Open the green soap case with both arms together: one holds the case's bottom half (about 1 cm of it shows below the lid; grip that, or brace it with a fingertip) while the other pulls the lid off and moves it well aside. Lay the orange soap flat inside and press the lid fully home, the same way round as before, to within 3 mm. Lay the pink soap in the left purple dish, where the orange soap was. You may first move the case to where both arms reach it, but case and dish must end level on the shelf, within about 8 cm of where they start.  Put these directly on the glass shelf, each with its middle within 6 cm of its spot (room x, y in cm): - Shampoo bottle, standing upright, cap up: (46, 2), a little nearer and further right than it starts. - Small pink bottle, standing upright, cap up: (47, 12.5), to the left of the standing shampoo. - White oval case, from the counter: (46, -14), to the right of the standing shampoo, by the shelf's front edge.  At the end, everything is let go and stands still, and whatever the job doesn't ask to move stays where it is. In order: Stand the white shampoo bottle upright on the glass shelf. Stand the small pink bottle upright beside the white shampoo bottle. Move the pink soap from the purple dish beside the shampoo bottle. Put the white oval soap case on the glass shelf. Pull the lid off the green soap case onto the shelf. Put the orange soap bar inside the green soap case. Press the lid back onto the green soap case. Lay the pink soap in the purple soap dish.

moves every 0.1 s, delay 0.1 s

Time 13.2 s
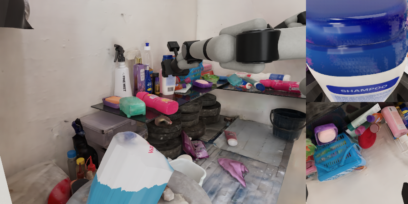C518 R610516490437561548424462447089e711539488 L521545494475548584596498529062e559507374

L499503503
L498504502
L499505502e503496503
L499502501e503494502
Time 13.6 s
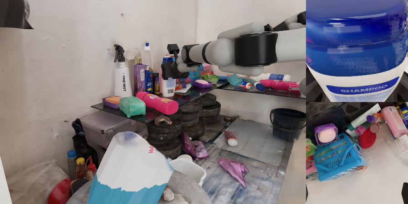C518 R610516490437561548424462447089e711539488 L521548494475547584596498529062e559508374

L499499502
L500501502
L499503502
L499501501
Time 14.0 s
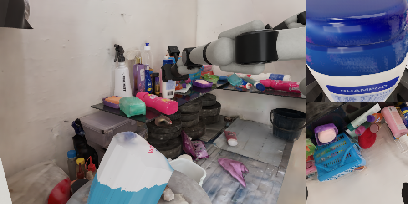C518 R610516490437561548424462447089e711539488 L521549495475547585596498529062e559507375

hold
hold
hold
L499499501501500501525
L499500501500500501525
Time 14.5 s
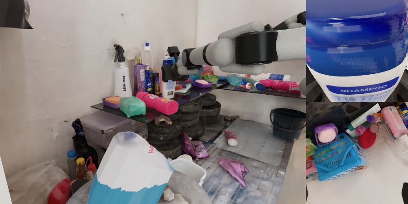C518 R610516490437561548424462447089e711539488 L521548495475546585596498529066e559507375

L499500500500500501519
hold
hold
hold
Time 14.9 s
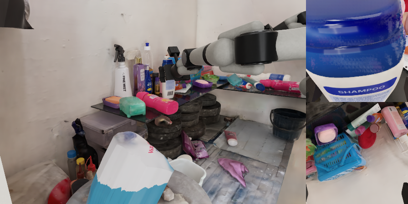C518 R610516490437561548424462447089e711539488 L521549495474546585596499529085e559507373

hold
L504493488
L507485475
L507481472
L501481469499497499500
L504485467496497497500
